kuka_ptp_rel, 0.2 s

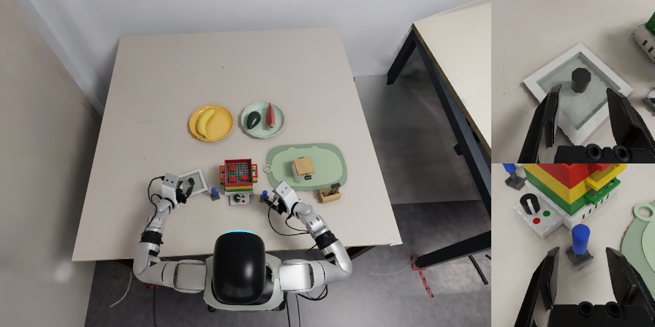R joints -13 -52 20 -19 45 35 22, 306 -95 69, 57 65 -50, 75 -66 -1, 44. L joints -11 59 -12 5 -50 24 -19, 360 226 54, 80 -36 -49, -40 -91 1, 43. Camera -99 -18 1095, 47 1 -88, 1 -100 -1

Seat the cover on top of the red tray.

R: PTP_REL {A1 0.02, A2 0.00, A3 -0.01, A4 -0.01, A5 0.00, A6 -0.05, A7 0.00}
R: GRIP(43.5)
L: PTP_REL {A1 -0.13, A2 -0.05, A3 -0.14, A4 0.42, A5 0.11, A6 -0.16, A7 -0.18}
L: GRIP(43.5)
